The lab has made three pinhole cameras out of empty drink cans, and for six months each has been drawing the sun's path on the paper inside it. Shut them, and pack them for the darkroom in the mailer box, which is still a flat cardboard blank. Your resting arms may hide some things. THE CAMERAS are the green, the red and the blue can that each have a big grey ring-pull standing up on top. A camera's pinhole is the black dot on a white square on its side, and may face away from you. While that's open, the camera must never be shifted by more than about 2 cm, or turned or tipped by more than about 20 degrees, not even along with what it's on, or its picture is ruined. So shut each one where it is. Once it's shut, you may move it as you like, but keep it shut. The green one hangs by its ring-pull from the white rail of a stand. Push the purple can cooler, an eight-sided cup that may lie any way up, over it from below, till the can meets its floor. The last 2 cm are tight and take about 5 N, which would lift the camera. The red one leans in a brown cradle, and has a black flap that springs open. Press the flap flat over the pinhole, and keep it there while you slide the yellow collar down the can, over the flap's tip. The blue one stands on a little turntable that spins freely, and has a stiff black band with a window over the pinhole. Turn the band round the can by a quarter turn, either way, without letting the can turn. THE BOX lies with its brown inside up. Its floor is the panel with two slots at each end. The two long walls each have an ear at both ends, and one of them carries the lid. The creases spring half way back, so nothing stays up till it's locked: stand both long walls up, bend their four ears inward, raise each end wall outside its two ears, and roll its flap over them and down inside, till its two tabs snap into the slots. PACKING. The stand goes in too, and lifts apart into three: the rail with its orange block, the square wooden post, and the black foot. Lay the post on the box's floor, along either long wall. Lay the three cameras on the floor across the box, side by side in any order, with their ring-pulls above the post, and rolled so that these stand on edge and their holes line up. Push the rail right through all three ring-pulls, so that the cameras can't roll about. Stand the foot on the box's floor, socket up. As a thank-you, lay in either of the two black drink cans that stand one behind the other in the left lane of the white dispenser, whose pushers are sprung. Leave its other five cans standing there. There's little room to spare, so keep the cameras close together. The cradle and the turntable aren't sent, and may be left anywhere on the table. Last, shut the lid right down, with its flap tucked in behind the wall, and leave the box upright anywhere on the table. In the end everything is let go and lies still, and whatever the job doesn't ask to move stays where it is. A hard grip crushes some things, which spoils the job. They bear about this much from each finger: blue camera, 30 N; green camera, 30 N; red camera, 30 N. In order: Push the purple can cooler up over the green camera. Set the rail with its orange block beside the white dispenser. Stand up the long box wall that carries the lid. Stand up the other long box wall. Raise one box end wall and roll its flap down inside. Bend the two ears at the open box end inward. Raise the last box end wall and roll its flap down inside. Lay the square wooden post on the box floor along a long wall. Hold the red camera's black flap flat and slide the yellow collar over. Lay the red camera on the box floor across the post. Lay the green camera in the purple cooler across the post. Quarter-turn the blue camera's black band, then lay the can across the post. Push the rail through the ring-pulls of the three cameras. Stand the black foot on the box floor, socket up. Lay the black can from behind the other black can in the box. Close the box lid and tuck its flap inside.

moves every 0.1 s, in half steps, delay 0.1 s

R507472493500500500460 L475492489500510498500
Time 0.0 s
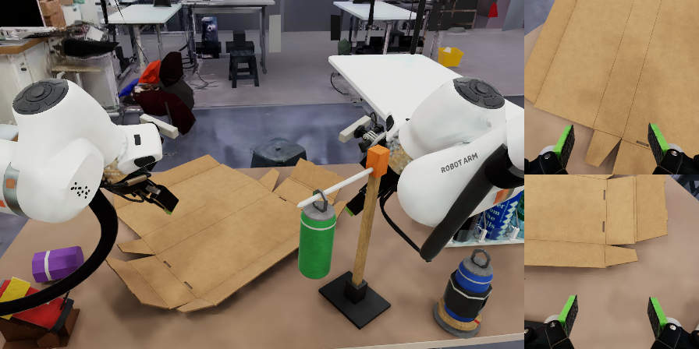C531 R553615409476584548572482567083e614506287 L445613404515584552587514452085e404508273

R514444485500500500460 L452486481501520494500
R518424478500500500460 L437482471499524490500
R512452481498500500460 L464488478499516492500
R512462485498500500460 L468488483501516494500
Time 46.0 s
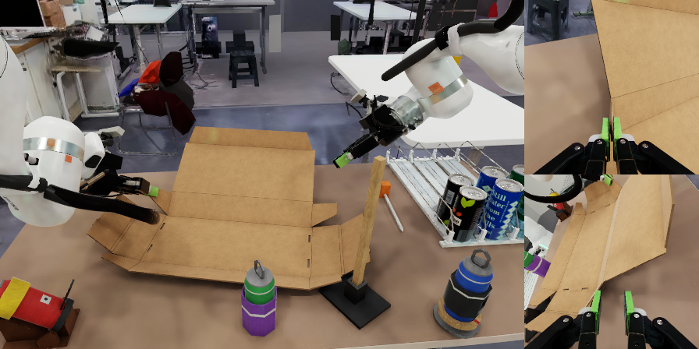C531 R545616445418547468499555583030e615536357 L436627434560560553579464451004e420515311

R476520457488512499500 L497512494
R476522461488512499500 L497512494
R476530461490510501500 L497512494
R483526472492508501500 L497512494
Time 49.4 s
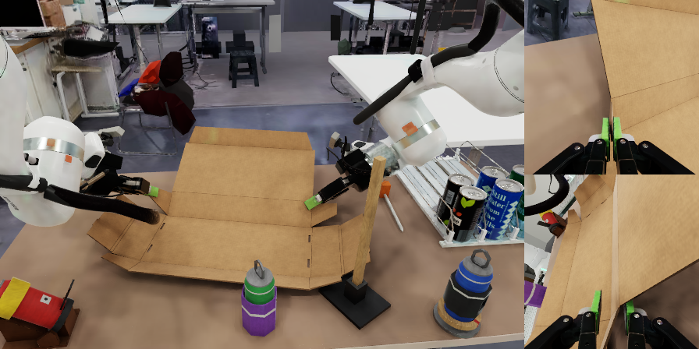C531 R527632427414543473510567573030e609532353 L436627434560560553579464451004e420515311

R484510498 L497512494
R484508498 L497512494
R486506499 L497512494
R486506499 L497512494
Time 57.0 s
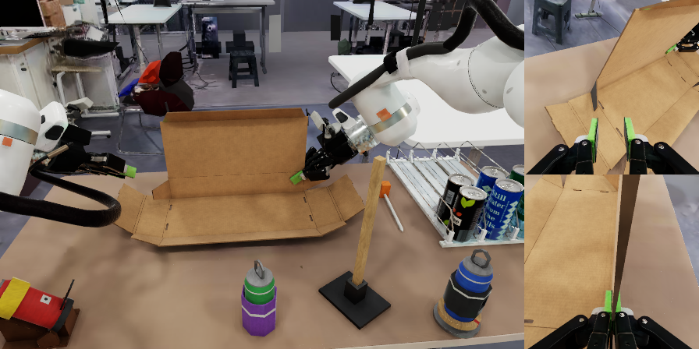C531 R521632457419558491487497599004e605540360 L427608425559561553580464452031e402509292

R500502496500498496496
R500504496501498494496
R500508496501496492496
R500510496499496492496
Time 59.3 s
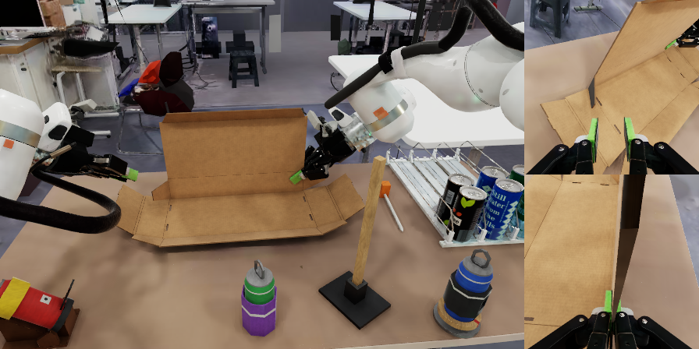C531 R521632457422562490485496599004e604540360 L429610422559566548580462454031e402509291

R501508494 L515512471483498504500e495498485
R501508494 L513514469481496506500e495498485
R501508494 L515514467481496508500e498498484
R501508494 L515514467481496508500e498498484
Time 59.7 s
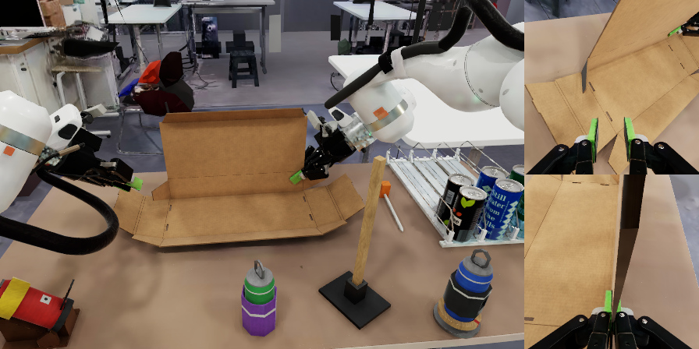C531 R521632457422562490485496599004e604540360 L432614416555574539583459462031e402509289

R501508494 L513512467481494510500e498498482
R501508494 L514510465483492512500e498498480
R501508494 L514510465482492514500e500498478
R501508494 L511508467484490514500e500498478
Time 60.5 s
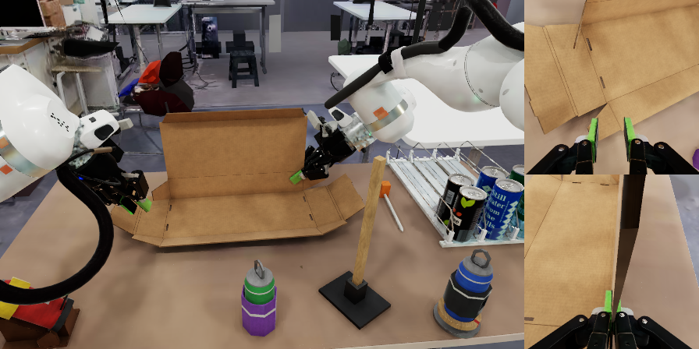C531 R521632457422562490485496599004e604540360 L437618404534590527594470483031e403508282

R501508494 L508502477496484520500e504498476
R501508494 L508500477498484518500e507498475
R501508494 L506498479500486516500e507500475
R501508494 L508496481504486517500e507500475
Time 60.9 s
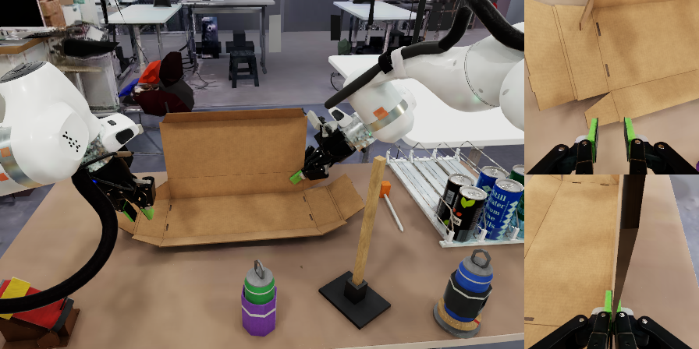C531 R521632457422562490485496599004e604540360 L439619400521594528598480493031e404508279

R501508494 L510496485506486517500e508500477
R501508494 L510498485507488515500e510500477
R501508494 L507498487509488513500e510500479
R501508494 L509496487511488513500e508500477
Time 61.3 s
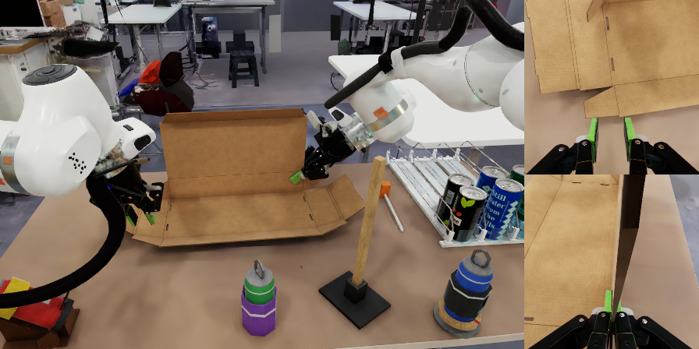C531 R521632457422562490485496599004e604540360 L441619396507594533600492503031e407508274

R501508494 L510498485511490511500e508500479
R501508494 L509496489509492509500e508502481
R501508494 L507496491509494507500e508502483
R501508494 L509498491509494507500e508502485
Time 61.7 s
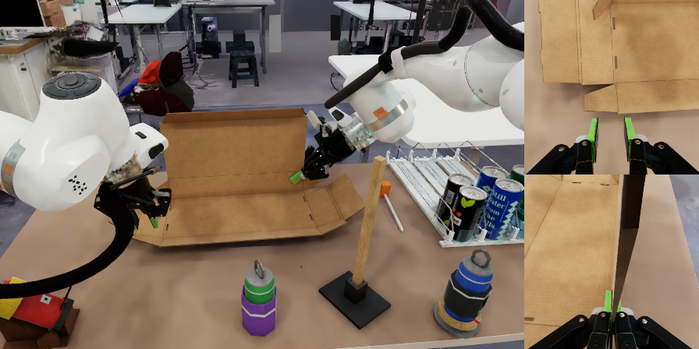C531 R521632457422562490485496599004e604540360 L443619394499592538600498509031e408508272

R501508494 L507498493508494505500e507502487
R501508494 L505498494506496505500e505500488
R501508494 L504496496506498503500e503500490
R501508494 L504496496e501500492
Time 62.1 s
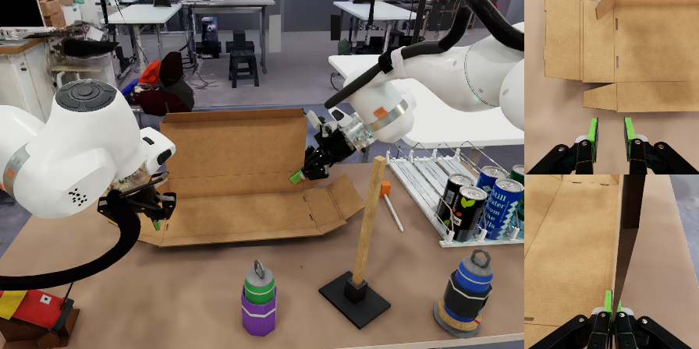C531 R521632457422562490485496599004e604540360 L444619393495591541599500512031e409508270

R501508494 L502496498e501500494
R501508494
R501508494
R501508494
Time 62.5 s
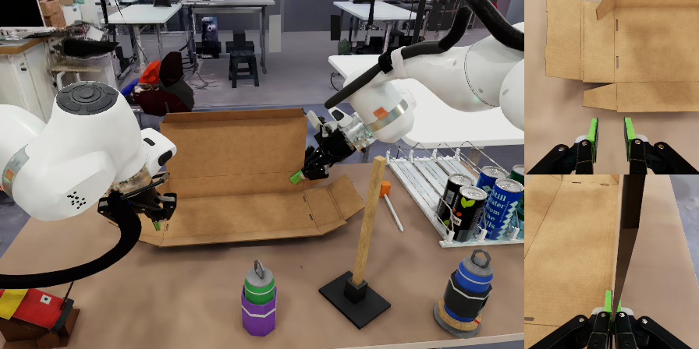C531 R521632457422562490485496599004e604540360 L444619393495591541599500511031e409508270

R501508494
R501508494
R501508494
R501508494
R501508494
R501508494
R501508494
R501508494
R501508494
R501508494
R501508494 L502528498500500500540
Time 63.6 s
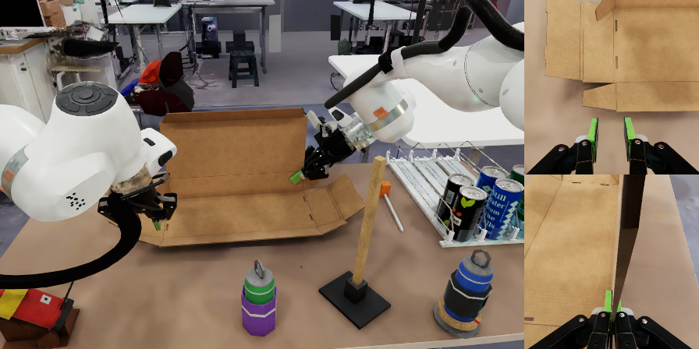C531 R521632457422562490485496599004e604540360 L444619393495591542599500511031e410508271

R501508494 L506554497500500500540
R501508494 L508572501500500500540
R501508494 L505564507500502502540
R501508494 L503558510500502502533
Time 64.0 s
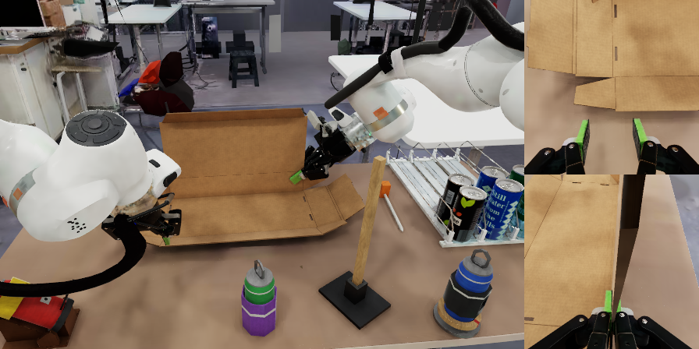C531 R521632457422562490485496599004e604540360 L445631392495591541599501511061e412508279

R501508494 L505560509500502502524
R501508494 L502550516500506504515
R501508494 L500534524501508506505
R501508494 L497502530501510508500
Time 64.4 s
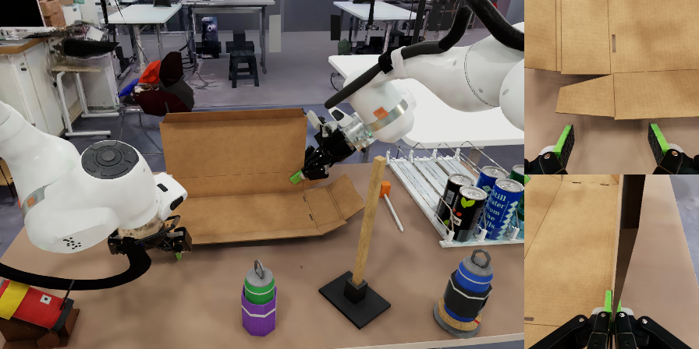C531 R521632457422562490485496599004e604540360 L445642395494591542600504506085e414509290

R501508494 L497486530499512510500
R501508494 L497474530497516510500
R501508494 L497474530497520508500
R501508494 L497480532500520502500
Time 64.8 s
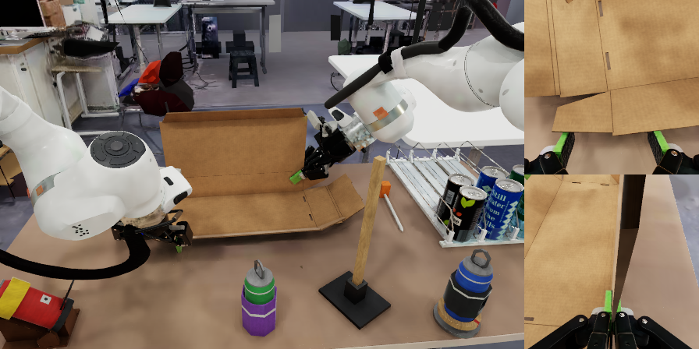C531 R521632458422562490485497599004e604540360 L445638400493591542599510494084e414509293

R501508494 L499484534500518498500
R501508492 L500490538501522494500
R501508492 L502494540501524490500
R501508492 L502500540501524488500
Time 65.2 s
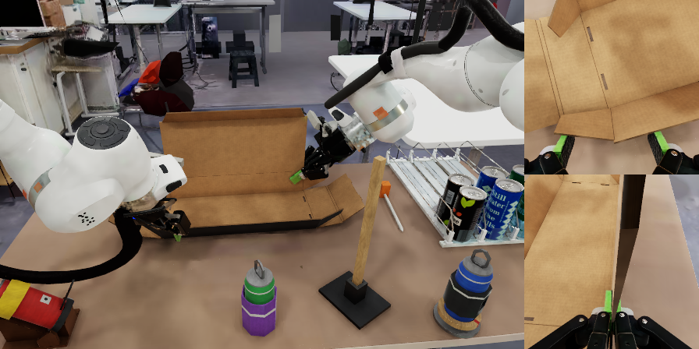C531 R521632458422562490485497599004e604540360 L444635407503590543597507478084e413509295

R501508492 L502502538503526490500
R501508492 L506502535503522492500
R501508492 L506500535503518494500
R501508492 L506500521500500496500
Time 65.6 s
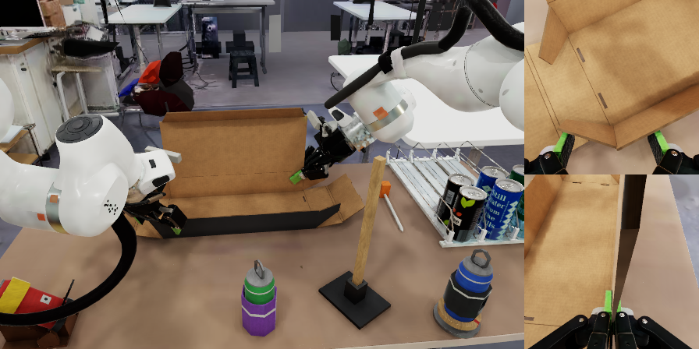C531 R521632458422562491485497599004e604540360 L445635413514589543593503464084e414510299

R501508492 L503500506498486500500
R501508492 L502498496498480502500
R501508492 L500498496498482502500
R501508492 L499498494498476502500
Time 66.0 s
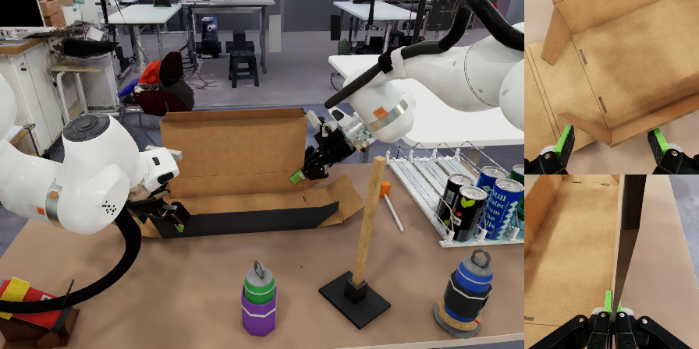C531 R521632458422562491485497599004e604540360 L445635413509590543597502475084e413511300

R501508492 L499498490496466504500
R501508492 L497498490498462502500
R501508492 L495498489498462500500
R501508492 L491500489500464496500
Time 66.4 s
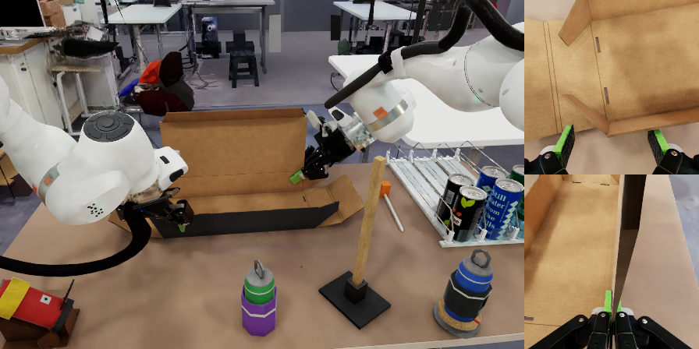C531 R521632458422562491485497599004e604540360 L445636410498591542600501501084e413510298

R501508492 L487502489501464494500
R501508492 L483502490501466490500
R501508492 L479504492501468488500
R501508492 L476504496502480484500
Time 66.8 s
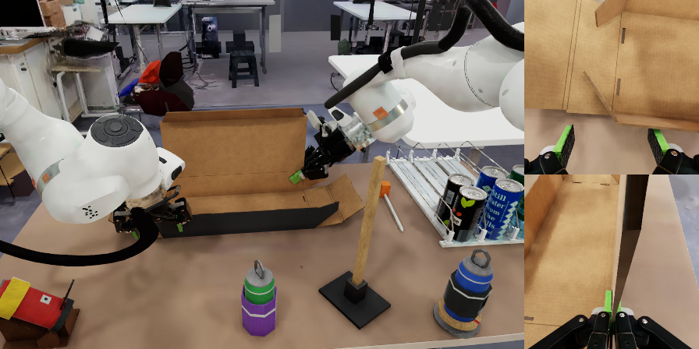C531 R521632458422562491486497599004e604540360 L442636407495591542596493528084e413510297

R501508492 L482504498502494484500
R503508492 L480506498502498484500
R503508490 L484504500501498486500
R503508490 L492500501501498490500
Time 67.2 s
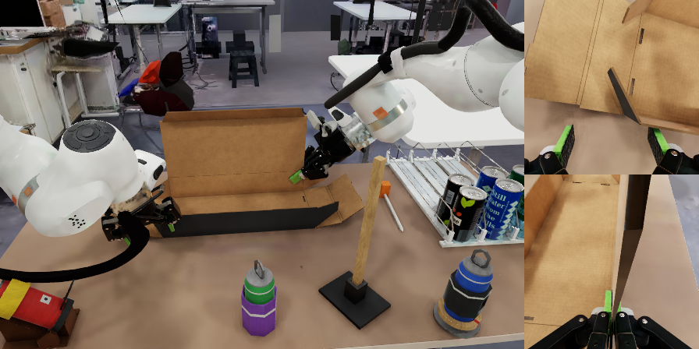C531 R521632458422562491486497599004e604540360 L439638406503590543593482531084e412510296

R503508490 L490502503501504486500
R503508490 L491504505502510478500
R503508490 L487508505503512474500
R503508490 L488510501502510480500e519504508
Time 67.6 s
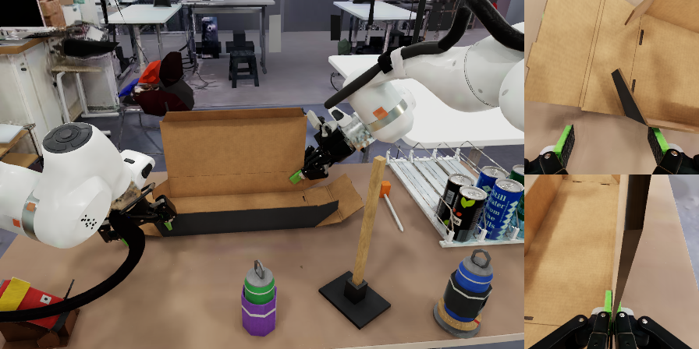C531 R521632458422562491486497599004e604540360 L438637408511590543593475528084e413510296

R503508490 L488512497504508484500e515504510
R503508490 L493516491501506488500e513502509
R503508490 L499514490501504492500
R503508490 L503508494
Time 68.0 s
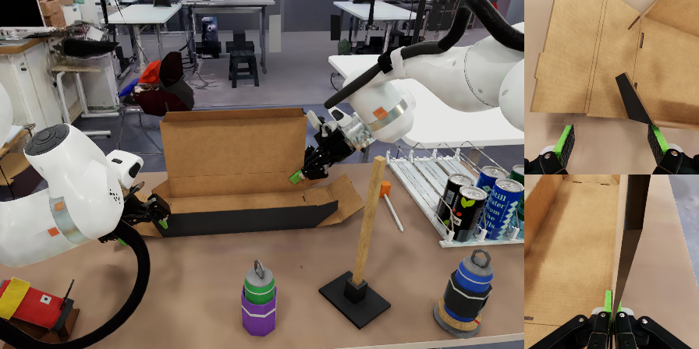C531 R521632458422562491485497599004e604540360 L437638406517589543592470525084e414510296

R503508490 L504502502
R503508490 L501500506
R503508490 L502500504
R503508490 L502500504
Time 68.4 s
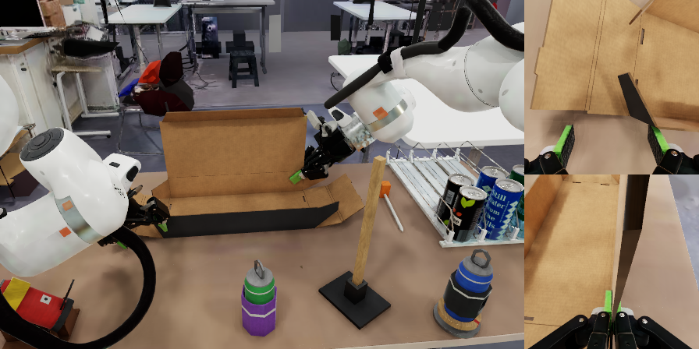C531 R521632458422562491485497599004e604540360 L437638406518589543592470525084e415510296

R503508490 L502500504
R503508490 L502500504
R503508490 L502500504
R503508490
R503508490
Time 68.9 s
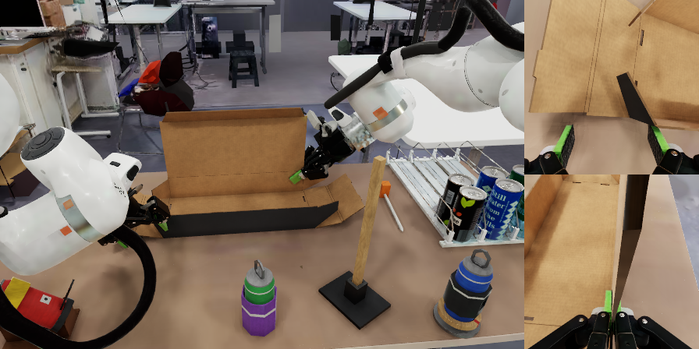C531 R521632458422562491485497599004e604540360 L437638407518589543592469525084e415510297

R503508490
R503508490
R503508490 L499502506506516501500
R503508490 L497502512510532501500
R503508490 L499502512510542499500
R503508490 L499502512510544499500
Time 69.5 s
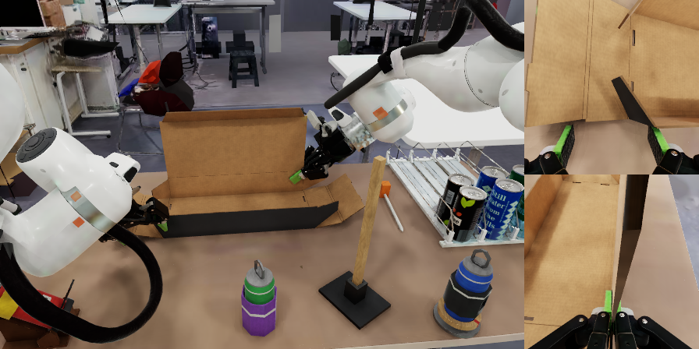C531 R521632458422562491485497599004e604540360 L437639409524587543595470507084e415510298

R503508490 L507498513508528501500
R503508490 L519498510506514505500
R503508490 L527494509504510521500
R501508490 L515492508503510528500
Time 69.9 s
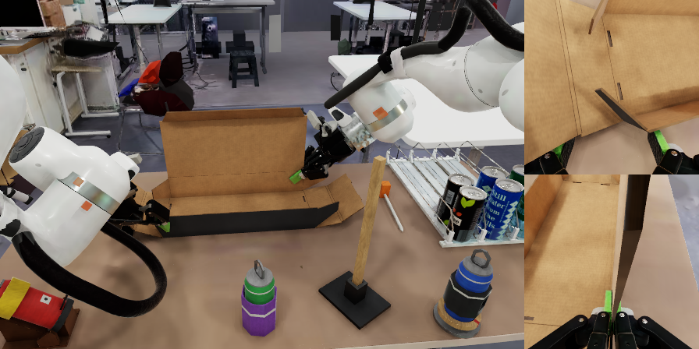C531 R521632458422562491486497599004e604540360 L440638411527586543596476489084e415511300

R501508490 L508492503502506522500
R501508490 L500492500500504516500
R501508490 L502490502500502516500
R501508490 L504494498501502514500
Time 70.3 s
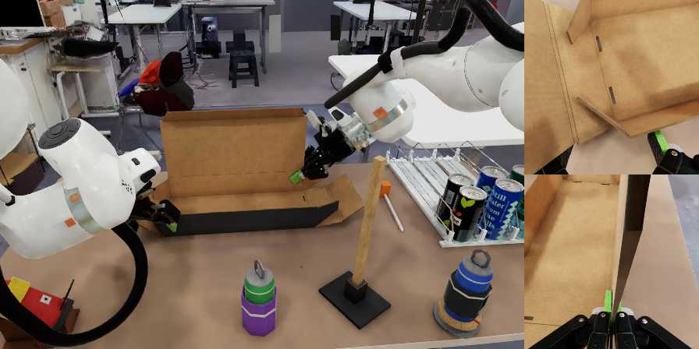C531 R521632458422562491486497599004e604540360 L442637412515589543598491485084e415511299

R501508490 L508494499501502512500
R501508490 L508492499502504516500
R501508490 L516490502500506520500
R501508490 L512490503500506522500
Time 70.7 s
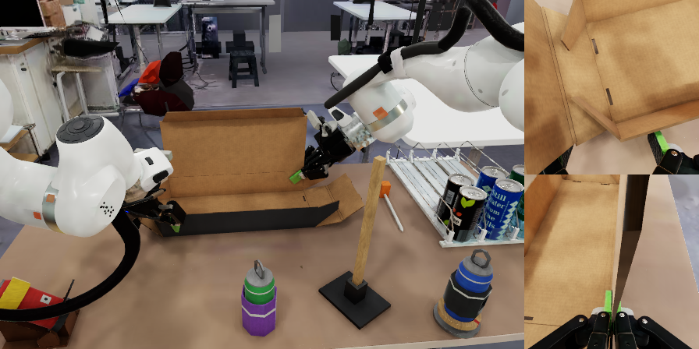C531 R521632458422562491486496599004e604540360 L443636412507590542598501482084e414510299

R501508490 L517484508499506528500
R501508490 L527482509499512528500
R501508490 L537482510497514528500
R501508490 L525486507491512527500
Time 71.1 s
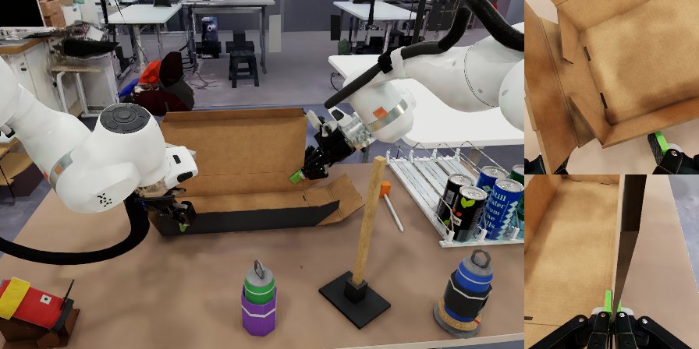C531 R521632458422562491486496599004e604540360 L448633413492591541594521474084e415511299

R501508490 L506486503487510529500
R499508486 L512482505483512530500
R497508486 L520484504477510528500
R495508485 L536492506474508513500
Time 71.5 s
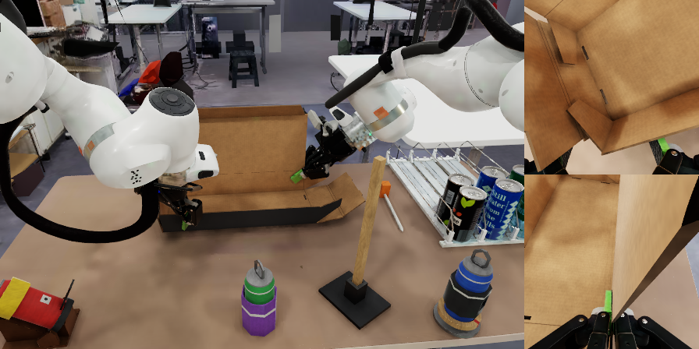C531 R522632459422562492486496599004e604541360 L448629413473591530586538464085e418512301

R494508483 L547498509474508499500
R490506479498494502496 L551510509476512481500
R485506474496494502496 L559516508477512469500
R479506470496494502496 L500500500500500500500
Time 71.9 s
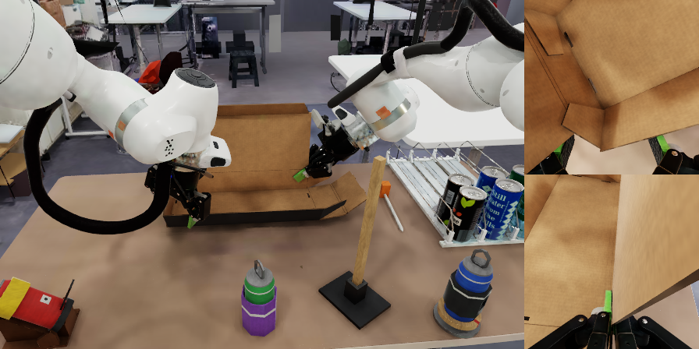C531 R524632461423563493488495599005e604541360 L452630412478596514586526456085e421513306

R477506468496492502496 L500500500500500500500
R483506472496492502495 L504496498
R490504477496494502495 L516502500497504494500
R490504477496494502495 L512502505
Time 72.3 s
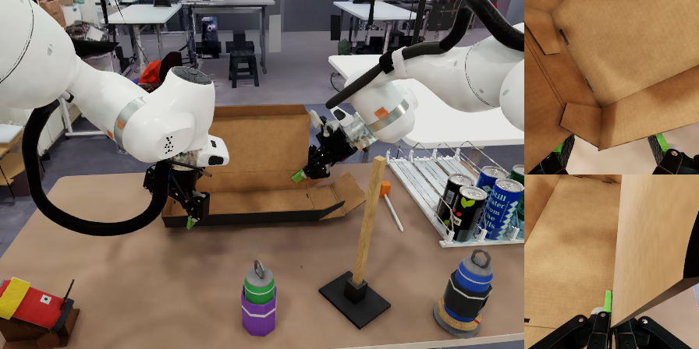C531 R522632460422563493487495599005e604540360 L450629412476596514586528457085e421513306

R490504477496494502495 L512502503
R490504477496494502495 L512502503
R490504477496494502495 L510506505513498491500
R490504477496494502495 L507510509526496485500
R490504477496494502495 L503512506532496481500
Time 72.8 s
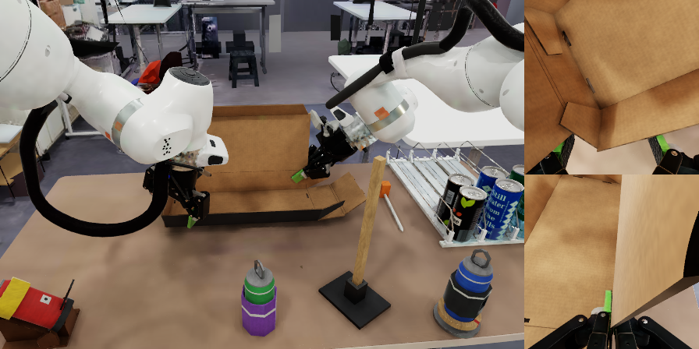C531 R522632460422563493487495599005e604541360 L451630413480595522588527462085e420513304

R490504477496494502495 L500514504530494483500
R492504479496494500496 L494510503528494485500
R496504481496494500496 L492508501526494483500
R496504481496494500496 L486508499516494486500
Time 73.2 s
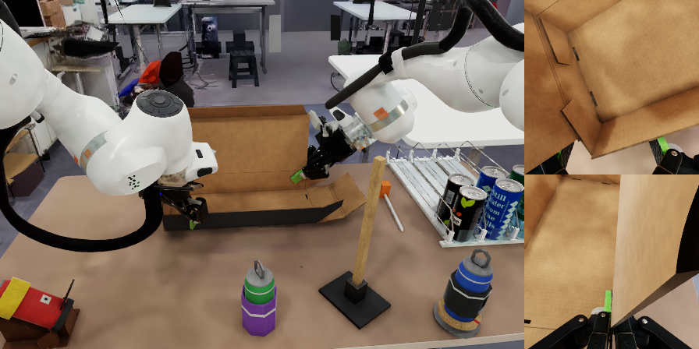C531 R521632458422562491486496599004e604541360 L450633414491591541594522472085e417511301

R499504486 L484506498505496488500
R501504488 L484504500501496490500
R501504488 L486504499501496488500
R501504488 L490502497501498494500
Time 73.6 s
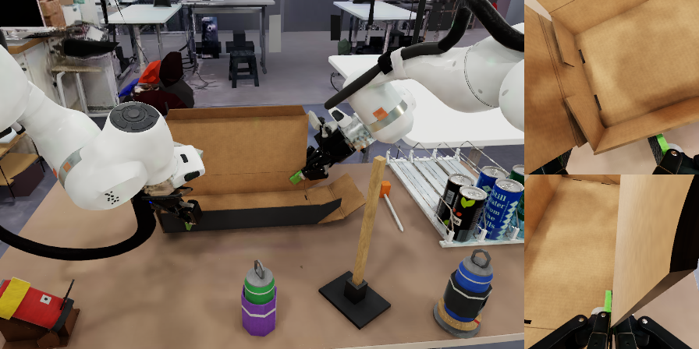C531 R521632458422562491486497599004e604541360 L448634414496590543596515476085e415511300

R501504488 L496498498
R501504488
R501504490
R501504490
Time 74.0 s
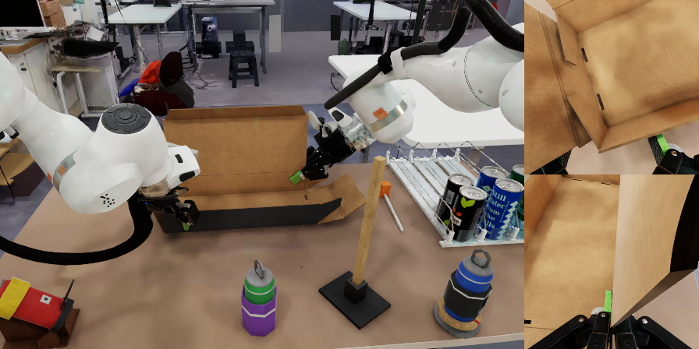C531 R521632458422562491486497599004e604541360 L448633414496590542596515476085e415511300

R501504490
R501504490
R501504490
R501504490
R501504490
R501504490
R501504490
R501504490
R501504490 L502506504500498504500
R501504490 L505508507499496508500
R501504490 L509508511501496508500
R501504490 L515502514501500508500
R501504490 L513500509499502510500
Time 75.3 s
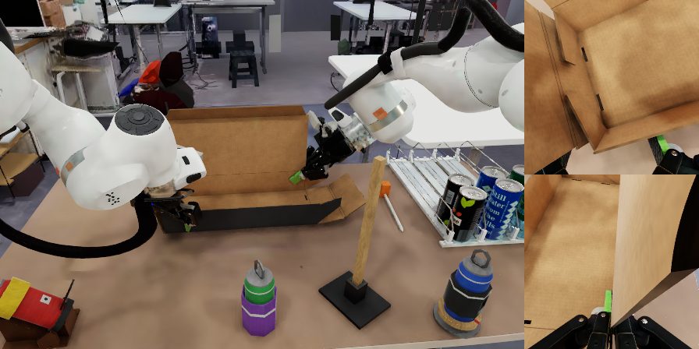C531 R521632458422562491486497599004e604541360 L449635414491590542595520477085e416511301

R501504488 L515498510499502510500
R501504488 L513498509
R501504488 L505502507
R501504488 L503502506
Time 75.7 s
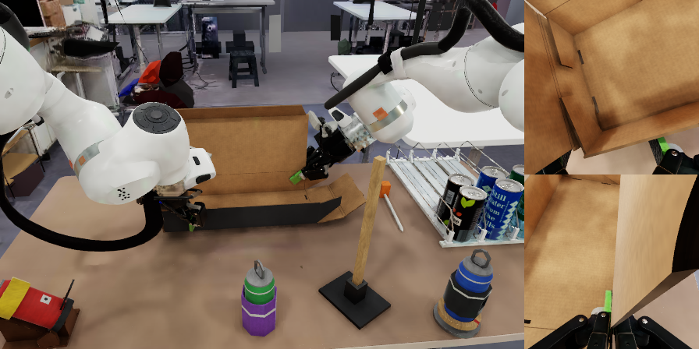C531 R521632458422562491486497599004e604541360 L450634415487590541594524476085e417512302

R501504488 L503502506
R501504488 L503502506
R501504488 L503502506
R501504488 L503502506
R501504488 L503500506
R501504488 L503500506
R501504488 L503500506
R501504488 L503500506
R501504488 L503500506
R501504488 L503500506
R501504488 L501498508492494503500
R501504488 L499496510483488504500
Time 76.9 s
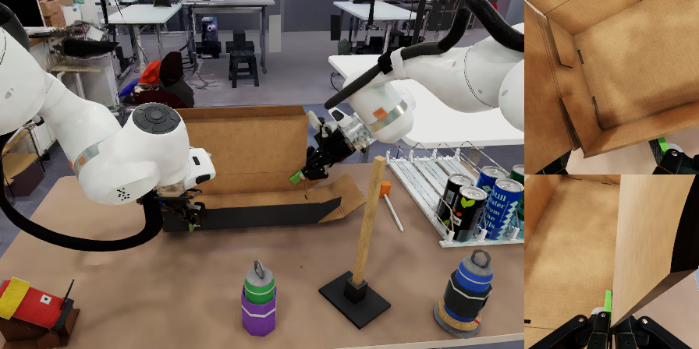C531 R521632458422562491486497599005e604541360 L450634415487591540594524477085e418512303

R501504488 L499490508480492516500
R501504488 L501486506486498523500
R501504488 L502486502487498527500
R501504488 L502486502487496527500
